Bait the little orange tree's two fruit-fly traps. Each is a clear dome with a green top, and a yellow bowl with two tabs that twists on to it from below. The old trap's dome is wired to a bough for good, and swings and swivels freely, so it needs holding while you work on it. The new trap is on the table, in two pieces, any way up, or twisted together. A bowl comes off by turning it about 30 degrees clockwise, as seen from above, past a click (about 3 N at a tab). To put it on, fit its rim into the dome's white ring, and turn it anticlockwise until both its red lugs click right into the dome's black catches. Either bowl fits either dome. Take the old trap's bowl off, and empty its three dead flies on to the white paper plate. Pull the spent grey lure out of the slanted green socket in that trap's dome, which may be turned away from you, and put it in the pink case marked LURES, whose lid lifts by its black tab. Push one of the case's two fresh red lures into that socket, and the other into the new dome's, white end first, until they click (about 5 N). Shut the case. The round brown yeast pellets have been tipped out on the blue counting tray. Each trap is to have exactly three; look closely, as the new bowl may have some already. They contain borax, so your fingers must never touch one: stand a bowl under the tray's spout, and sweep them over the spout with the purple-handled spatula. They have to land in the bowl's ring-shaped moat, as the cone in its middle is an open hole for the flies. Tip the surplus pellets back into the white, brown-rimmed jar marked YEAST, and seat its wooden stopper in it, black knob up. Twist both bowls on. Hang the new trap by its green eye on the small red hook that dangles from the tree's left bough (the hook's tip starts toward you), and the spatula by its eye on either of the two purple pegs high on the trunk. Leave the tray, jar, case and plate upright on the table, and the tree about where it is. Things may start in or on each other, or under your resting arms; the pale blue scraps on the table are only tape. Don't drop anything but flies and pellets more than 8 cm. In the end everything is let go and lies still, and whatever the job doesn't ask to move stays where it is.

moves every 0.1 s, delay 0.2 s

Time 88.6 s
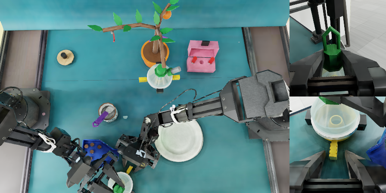C575 R487695240464559428411502546033 L481674221579513440439505421024

R543475518500520503500 L499499501
R550478514500524502500 L499499501
R552480513500526502493 L498486501
R553483513499526501493 L497474501500500501490
R549485515498525500494 L500461508500497500490
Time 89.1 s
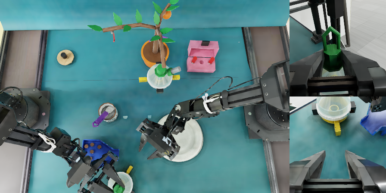C575 R502684251440557443429495570031 L481674222579514440439505421024

R545488518498524499500 L504453516498493498490
R537491528498523498500 L505453529498488498490
R532494534499523496500 L504456537498484498490
R525497546499524493500 L503460543498481498490
R521499554498524492500 L502463546497480498490
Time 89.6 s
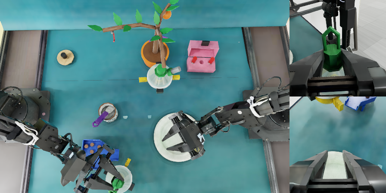C575 R518677261423556469458494591025 L482659231586517452451506413024

R521501562498525491500 L503469549498479498490
R524502564498525490500 L504472551498478498490
R529502561497525489500 L506472551498478498490
R533503559497525489500 L507471552497477497490
R539504555497525490500 L506472552497477497490
